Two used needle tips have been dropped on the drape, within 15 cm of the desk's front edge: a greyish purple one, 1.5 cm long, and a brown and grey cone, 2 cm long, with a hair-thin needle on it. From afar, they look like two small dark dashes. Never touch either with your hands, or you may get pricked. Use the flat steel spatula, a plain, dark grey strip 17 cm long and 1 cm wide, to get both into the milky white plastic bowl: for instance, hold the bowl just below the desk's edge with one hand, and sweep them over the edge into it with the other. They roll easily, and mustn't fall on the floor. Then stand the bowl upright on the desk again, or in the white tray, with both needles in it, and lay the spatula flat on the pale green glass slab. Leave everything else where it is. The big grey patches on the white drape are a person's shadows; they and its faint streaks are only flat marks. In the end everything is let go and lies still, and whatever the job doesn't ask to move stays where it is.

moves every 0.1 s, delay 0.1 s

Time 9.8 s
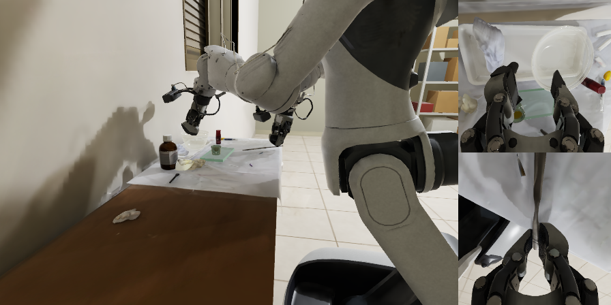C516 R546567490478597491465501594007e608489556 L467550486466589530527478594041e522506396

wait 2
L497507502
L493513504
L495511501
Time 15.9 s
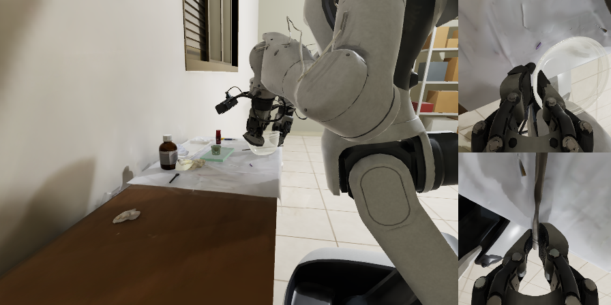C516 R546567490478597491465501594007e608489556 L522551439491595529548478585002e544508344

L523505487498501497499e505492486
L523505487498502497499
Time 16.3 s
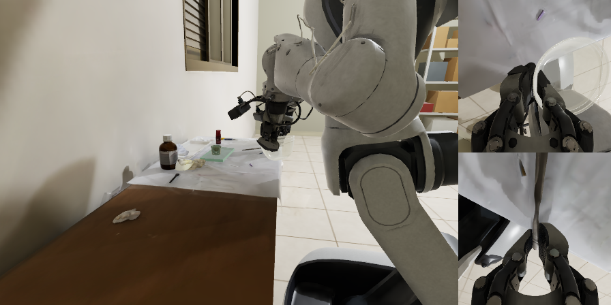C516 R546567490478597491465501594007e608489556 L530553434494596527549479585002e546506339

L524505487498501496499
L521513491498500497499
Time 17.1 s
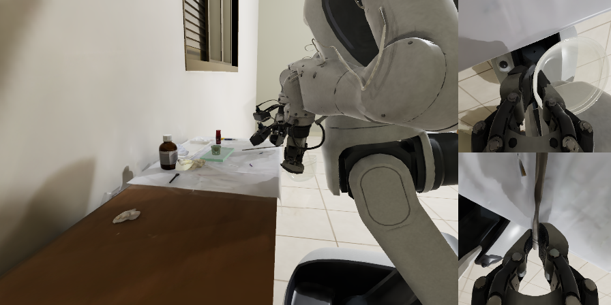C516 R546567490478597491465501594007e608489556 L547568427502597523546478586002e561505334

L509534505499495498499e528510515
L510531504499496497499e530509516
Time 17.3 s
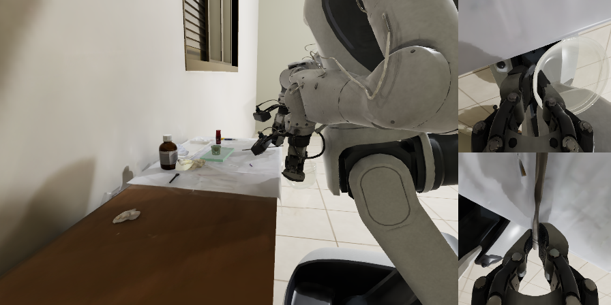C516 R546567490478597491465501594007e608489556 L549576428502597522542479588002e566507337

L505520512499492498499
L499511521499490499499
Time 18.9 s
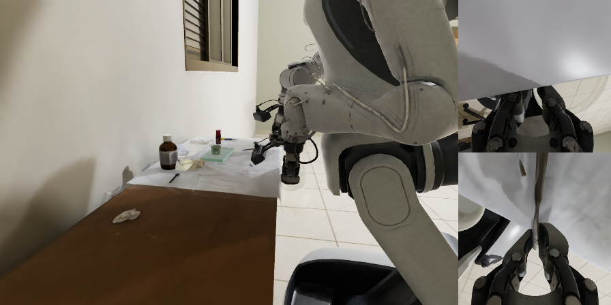C516 R546567490478597491465501594007e608489556 L548584443500598521519479596002e583515359

hold
hold
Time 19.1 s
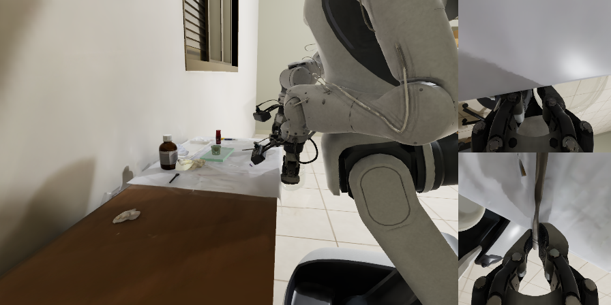C516 R546567490478597491465501594007e608489556 L548584443500598521519479596002e583515359

R500504500500498500494
R499509501500496500494
R499509501500497500494
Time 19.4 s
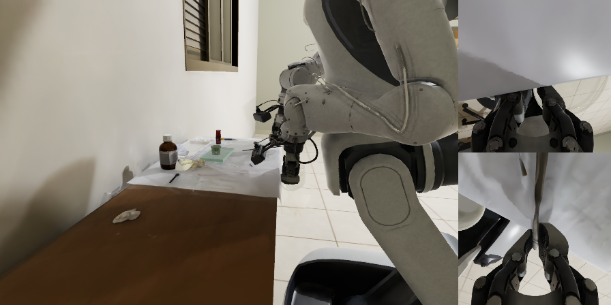C516 R546567490478597490463501593007e608489556 L548584443500598521519479596002e583515359

R500507499
R502504494
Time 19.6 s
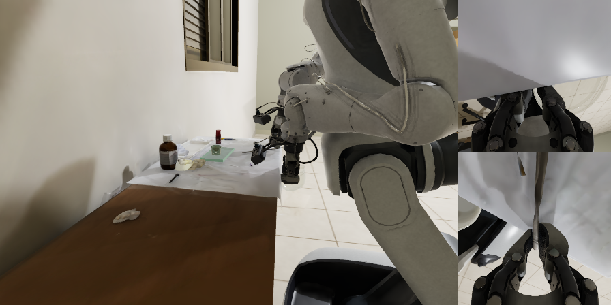C516 R546569491478597490462501592007e608489556 L548584443500598521519479596002e583515359

R503502490
R506501484
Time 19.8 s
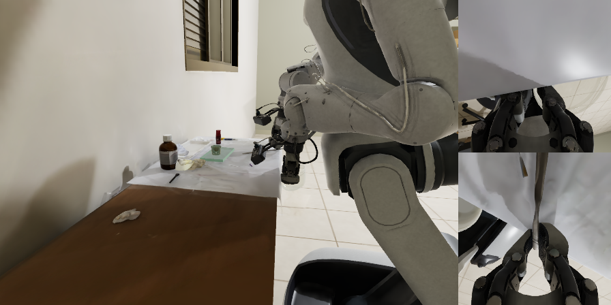C516 R546570490478597490462501592007e608490556 L548584443500598521519479596002e583515359

R508500479
R509500475
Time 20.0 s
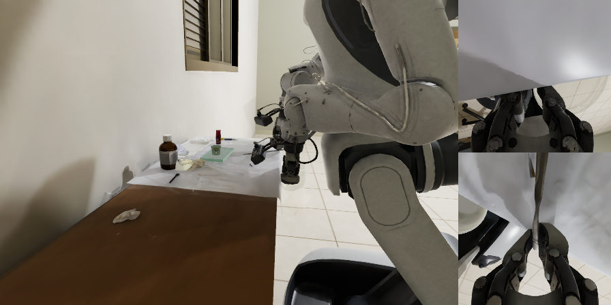C516 R547570487478597491462500593007e607492554 L548584443500598521519479596002e583515359

R508500475
R506500483
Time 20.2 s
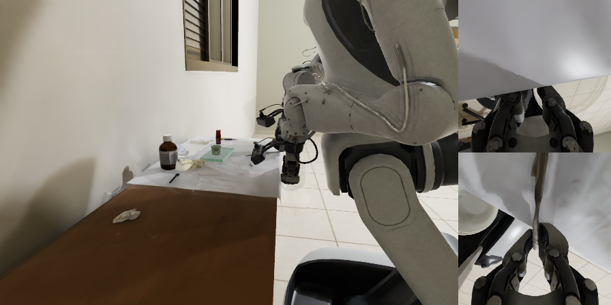C516 R548570482478597491462500593007e605494553 L548584443500598521519479596002e583515359

R505500486
R504500487
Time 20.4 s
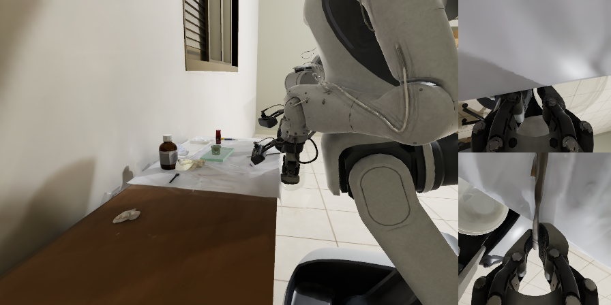C516 R549570479478597490462501592007e604496552 L548584443500598521519479596002e583515359

R505500485
R504500489
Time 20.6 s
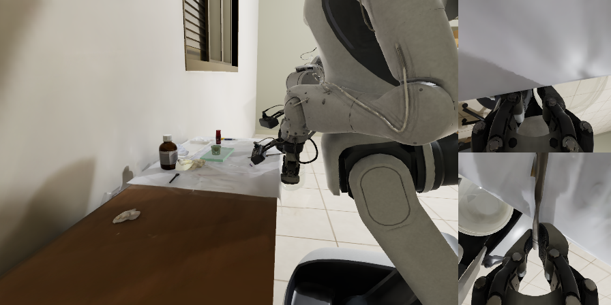C516 R550570477478597490462501593007e603497551 L548584443500598521519479596002e583515359

R503500491500496500494
R503500492500493500494
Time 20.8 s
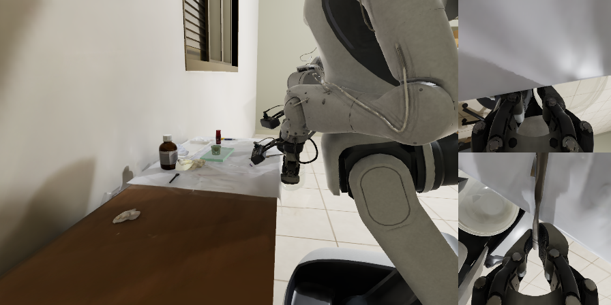C516 R551570475478597490461501592007e602498550 L548584443500598521519479596002e583515359

R502500494500495500494
R499500499500492500494
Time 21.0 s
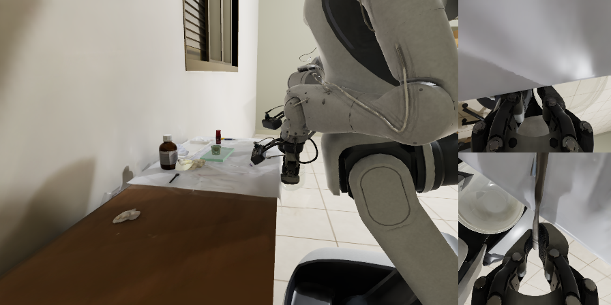C516 R551570474479597489457501590007e602498549 L548584443500598521519479596002e583515359

R498500502500486500494
R497500505500484501494
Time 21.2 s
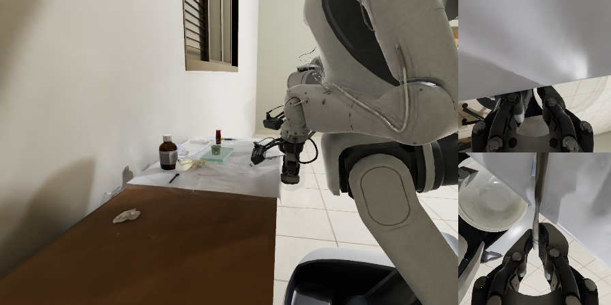C516 R552570473480597487450502586007e601498550 L548584443500598521519479596002e583515359

R497501506500484501494
R497501506501485500494
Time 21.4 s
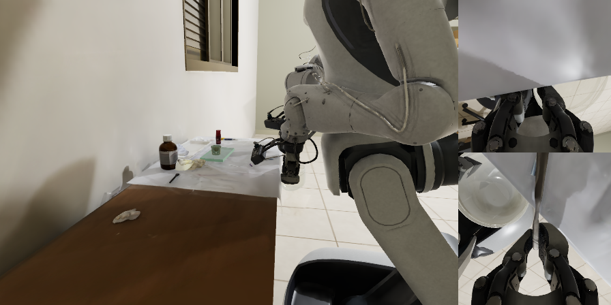C516 R551570473481597484439502580007e601496551 L548584443500598521519479596002e583515359

R496501506501485500494
R497500504500491500494
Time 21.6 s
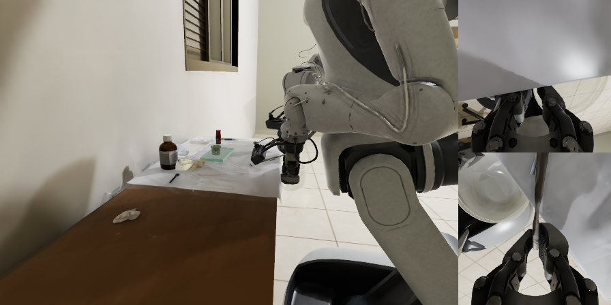C516 R551570474483597483433501574007e601495552 L548584443500598521519479596002e583515359

R498500504
hold
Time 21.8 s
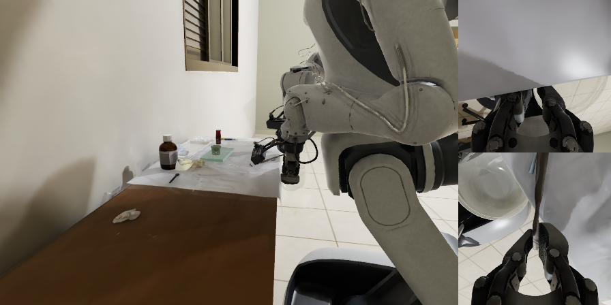C516 R551570475484597481427502569007e600494553 L548584443500598521519479596002e583515359

hold
hold
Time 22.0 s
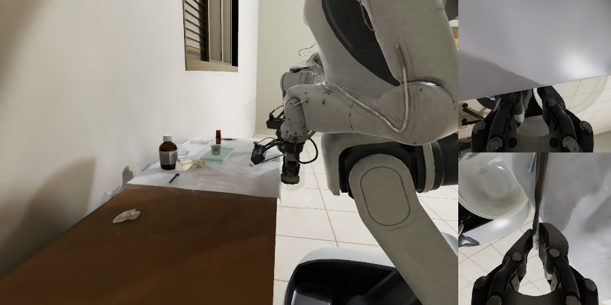C516 R551570475485597481427502569007e600494553 L548584443500598521519479596002e583515359

hold
R499500501500493500494
R498500502500486500494
R498501503501484501494
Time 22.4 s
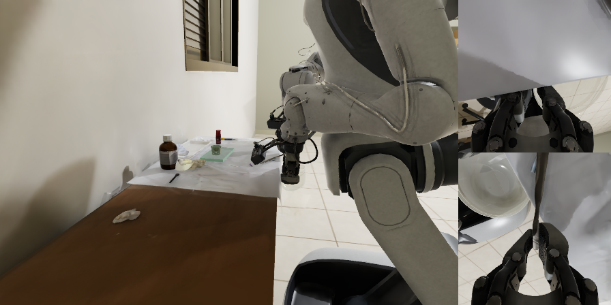C516 R551569475486597480422502563007e600493553 L548584443500598521519479596002e583515359

R499501502501484501494
R502501501500486500494
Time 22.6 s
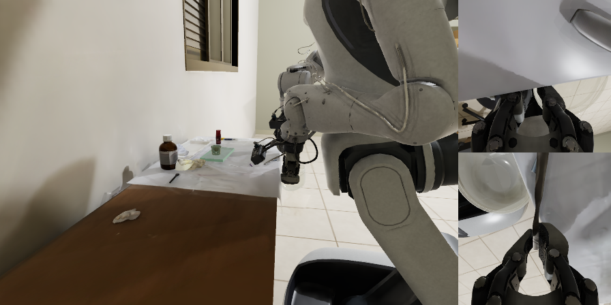C516 R550569475488597479415501553007e599492554 L548584443500598521519479596002e583515359

R503501500500488500494
R505501499501493500494
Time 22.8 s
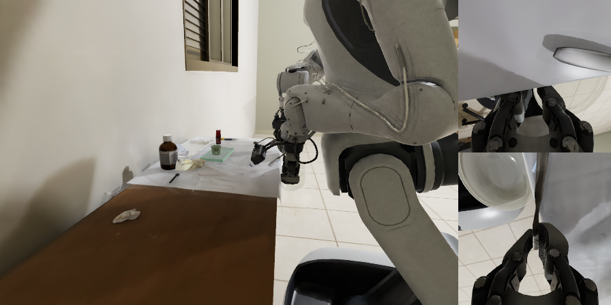C516 R551569475489597477411501546007e598491554 L548584443500598521519479596002e583515359

R506501498501497500494
R506501498
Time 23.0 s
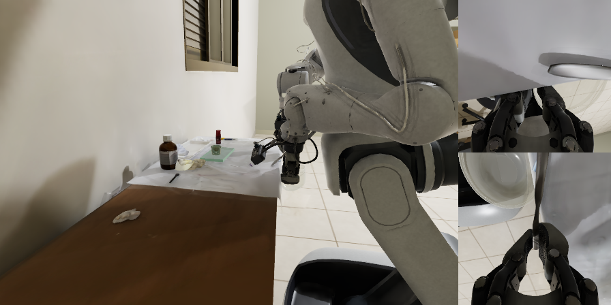C516 R551570475490597477409501541007e598491554 L548584443500598521519479596002e583515359

R504500498
R503500499
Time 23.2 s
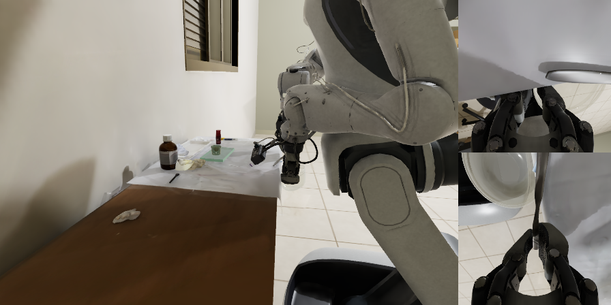C516 R552570475491597477408501540007e598491554 L548584443500598521519479596002e583515359

R502500499
hold
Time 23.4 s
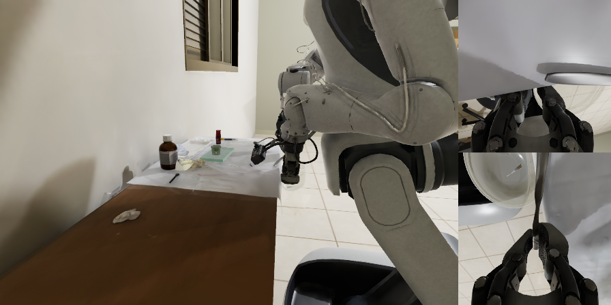C516 R552570475491597477408501540007e598491554 L548584443500598521519479596002e583515359

hold
hold
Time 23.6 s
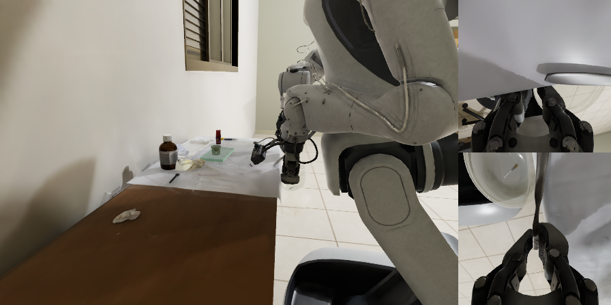C516 R552570475491597477408501540007e598491554 L548584443500598521519479596002e583515359

hold
hold
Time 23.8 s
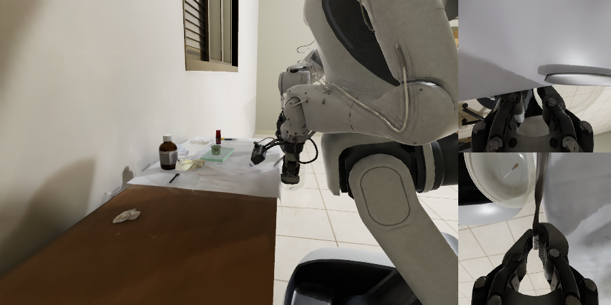C516 R553570475491597478408501540007e598491554 L548584443500598521519479596002e583515359

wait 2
R490495501 L499500496
R480490502 L498500491
R466491499500496501494 L497500487e516494498
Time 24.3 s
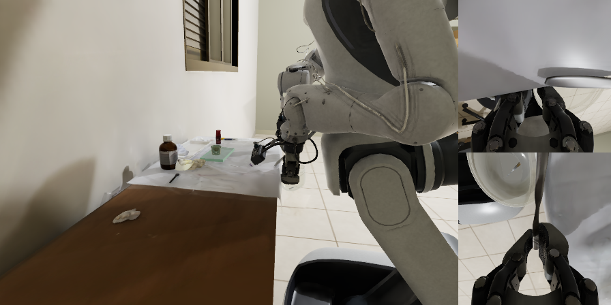C516 R553569474492597477408502540007e597491554 L548584443500598521519479596002e583515359

R461494493500492501494 L498500485e520493499
R472497494500495501494 L501500490
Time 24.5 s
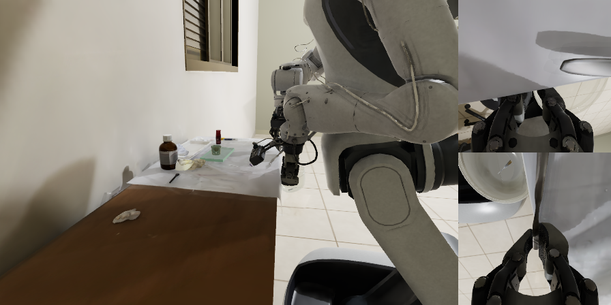C516 R546568474494597477407502536007e593492553 L547584440500598521520479596002e586513358

R472497492500496502494 L500500491
R469499490500493501494 L498500489
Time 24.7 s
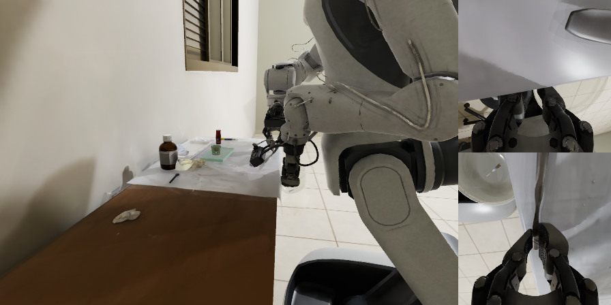C516 R541567473493597477406502533007e589492552 L547584439500598521519479596002e588513358

R471498491500494501494 L498500490e512495500
R471498492500495501494 L499500490e514495501
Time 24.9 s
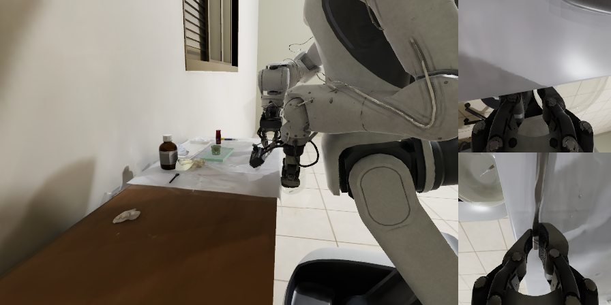C516 R535567471495597477404502528007e583494549 L546584436500598521519479596002e589512356

R472498491500494500494 L500500491
R471497492500495501494e474494490 L499500490
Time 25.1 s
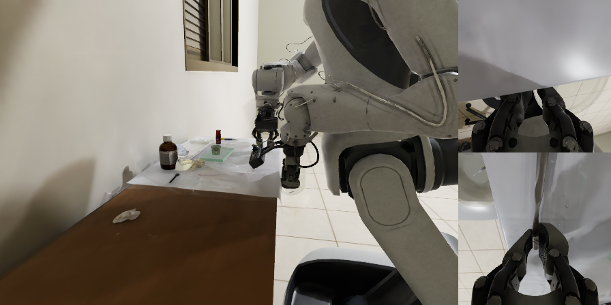C516 R531567469496597477403502523007e579494547 L546584435500598521519479596002e591511357

R481498495499497501494e482492495 L499500494
R486499497500497501494 L500500495
